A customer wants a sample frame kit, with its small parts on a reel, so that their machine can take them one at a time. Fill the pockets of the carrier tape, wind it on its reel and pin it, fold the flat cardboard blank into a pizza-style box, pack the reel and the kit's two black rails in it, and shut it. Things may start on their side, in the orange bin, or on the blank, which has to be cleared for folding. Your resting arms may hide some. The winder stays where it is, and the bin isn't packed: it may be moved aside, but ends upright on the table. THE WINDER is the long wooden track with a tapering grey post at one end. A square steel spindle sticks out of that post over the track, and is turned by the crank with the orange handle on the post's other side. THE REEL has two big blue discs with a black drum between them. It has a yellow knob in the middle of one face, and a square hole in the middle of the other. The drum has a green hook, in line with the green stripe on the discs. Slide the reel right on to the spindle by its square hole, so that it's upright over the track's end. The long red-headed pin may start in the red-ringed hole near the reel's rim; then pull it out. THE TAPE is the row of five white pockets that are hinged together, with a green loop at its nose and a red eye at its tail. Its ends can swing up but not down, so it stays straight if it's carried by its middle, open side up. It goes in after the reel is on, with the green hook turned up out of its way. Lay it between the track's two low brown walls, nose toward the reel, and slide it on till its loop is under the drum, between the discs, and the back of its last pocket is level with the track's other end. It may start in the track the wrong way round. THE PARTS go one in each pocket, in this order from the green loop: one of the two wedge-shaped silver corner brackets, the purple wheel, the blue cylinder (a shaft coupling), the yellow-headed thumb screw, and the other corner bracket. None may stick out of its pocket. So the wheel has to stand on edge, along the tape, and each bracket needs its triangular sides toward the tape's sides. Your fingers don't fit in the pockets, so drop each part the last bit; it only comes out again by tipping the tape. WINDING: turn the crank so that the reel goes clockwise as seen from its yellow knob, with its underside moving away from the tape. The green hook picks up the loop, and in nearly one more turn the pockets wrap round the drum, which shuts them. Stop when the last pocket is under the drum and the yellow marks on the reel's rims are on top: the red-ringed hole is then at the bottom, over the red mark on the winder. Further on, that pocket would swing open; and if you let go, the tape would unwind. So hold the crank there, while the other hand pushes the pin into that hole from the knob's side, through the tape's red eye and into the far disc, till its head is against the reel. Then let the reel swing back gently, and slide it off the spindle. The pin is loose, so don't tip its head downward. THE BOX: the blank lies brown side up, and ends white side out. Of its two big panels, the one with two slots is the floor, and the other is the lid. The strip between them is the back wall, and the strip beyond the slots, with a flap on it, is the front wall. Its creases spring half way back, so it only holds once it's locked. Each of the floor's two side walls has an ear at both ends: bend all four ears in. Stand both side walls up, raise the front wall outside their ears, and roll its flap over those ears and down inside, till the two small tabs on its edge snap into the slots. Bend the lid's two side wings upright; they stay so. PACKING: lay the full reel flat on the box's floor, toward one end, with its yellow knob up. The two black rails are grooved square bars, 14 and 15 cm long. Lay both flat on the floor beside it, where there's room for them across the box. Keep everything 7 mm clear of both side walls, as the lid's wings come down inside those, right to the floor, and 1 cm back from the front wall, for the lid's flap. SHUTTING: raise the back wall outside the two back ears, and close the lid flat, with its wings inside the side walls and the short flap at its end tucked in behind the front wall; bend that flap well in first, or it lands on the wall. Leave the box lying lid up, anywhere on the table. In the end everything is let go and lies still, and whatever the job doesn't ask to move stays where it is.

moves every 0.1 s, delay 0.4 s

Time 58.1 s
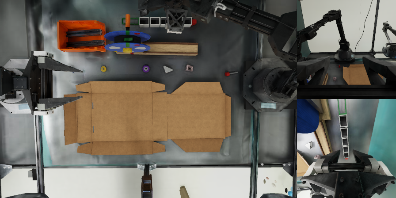C592 R524697317500600505505495600049 L459633255600498498502500600055

R488512494497498500500
R490510493497498501500
R491509493497498500500
R492509493
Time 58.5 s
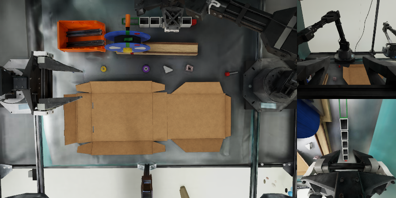C592 R522698318501600502501498600049 L459633255600498498502500600055

R492509493
R492509493
R494507494
R496504495
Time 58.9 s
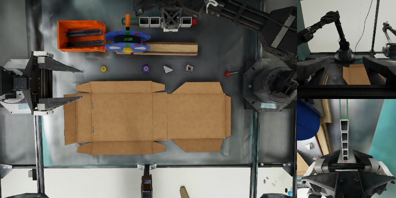C592 R521699318501600501500499600049 L459633255600498498502500600055

R496502496
R497501497
R498501498
hold
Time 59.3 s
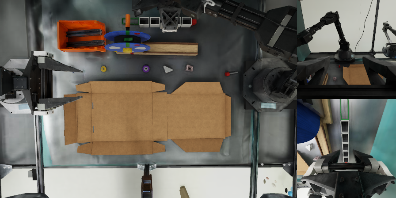C592 R520701317501600499500501600049 L459633255600498498502500600055

hold
hold
R500505501
R499510501
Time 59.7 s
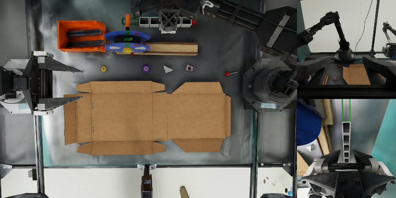C592 R519701317501600499499501600049 L459633255600498498502500600055

R500515501
R501517500
R502516499
R504512498
R505511498
R504511498
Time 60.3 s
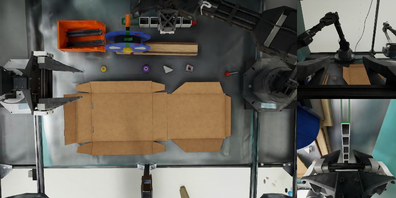C592 R518705317500600500499500600049 L459633255600498498502500600055

R504512498
R504512498
R504512498
R505510498
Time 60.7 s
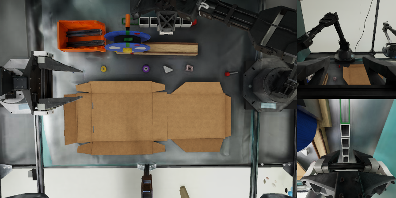C592 R518708317500600500499500600049 L459633255600498498502500600055

R504506498
R504504498
R505503498
R505503498
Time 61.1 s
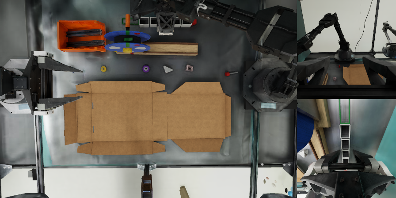C592 R518711318500600500499500600049 L459633255600498498502500600055

R505503498
R503502498
R502501499
hold
R501501500500500500460
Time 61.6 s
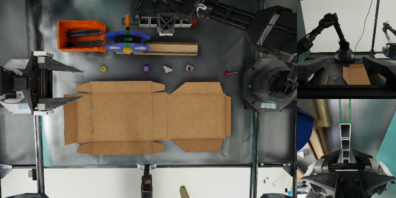C592 R518711317500600499499501600049 L459633255600498498502500600055

R500500501500500500460
R500500501500500500464
R500499501500500500472
R499499500500500500472
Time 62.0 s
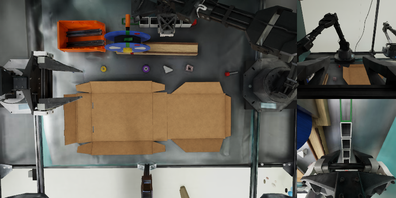C592 R519712317501600499499501600036 L459633255600498498502500600055

R500500500500500500472
hold
hold
hold
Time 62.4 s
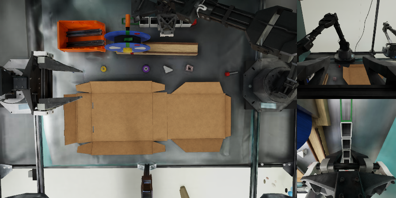C592 R519712317501600499499501600029 L459633255600498498502500600055

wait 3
R505483499500502500490
R510467499500503500490
R522465497501503501490
R532471496502502502490
R540480497501502502490
R530486500
R530488499
R534490496
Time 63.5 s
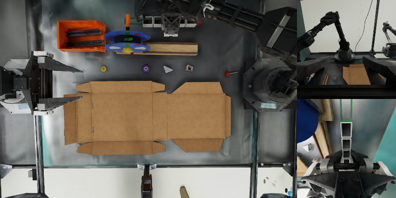C592 R525704314502600498501502600029 L459633255600498498502500600055

R539489495
R529490498
R526493488
R526494477
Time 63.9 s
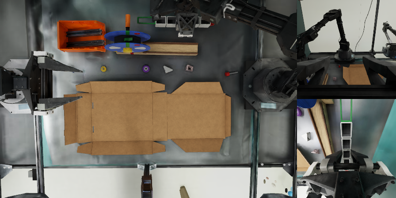C592 R537701313502600498501502600029 L459633255600498498502500600055

R524494475
R513496472
R504499470
R500501470
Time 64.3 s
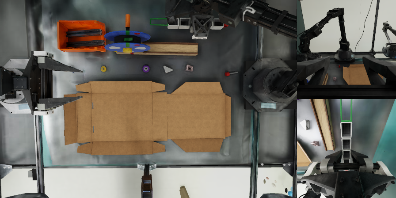C592 R548698309501600499502501600029 L459633255600498498502500600055

R499501475
R500501482
R498503487500501498490
R497505490500501497490
